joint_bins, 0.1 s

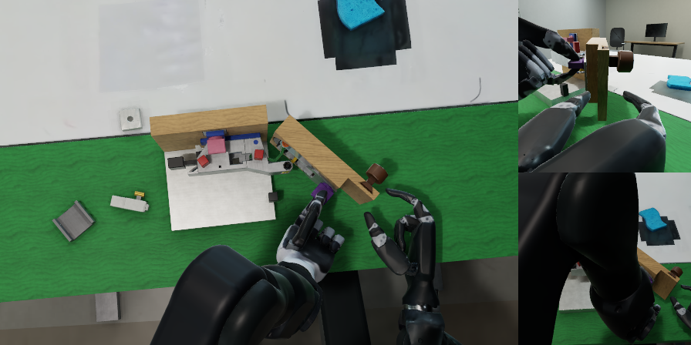R joints -2 -31 40 -24 27 4 -56, 391 -169 90, 71 71 0, 71 -71 0, 40, tips 6 91 174, 8 149 188, -6 94 121, -25 98 124, -43 98 120. L joints -123 -5 -134 -19 95 -23 -19, 413 -79 111, 90 -44 -4, -1 9 -100, 10, tips 5 121 161, 5 157 166, 14 113 108, 34 116 106, 51 119 104. Camera 306 23 1218, 13 -1 -99, -5 -100 0

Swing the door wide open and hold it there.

126 131 129 130 128 130 128 104 128 128 128 128 128 128 128 128 128 128 128 128 128 128 128 128 128 128 128 128 128 128 0 128 128 128 128 128 128 128 128 128 128 128 128 128 128 128
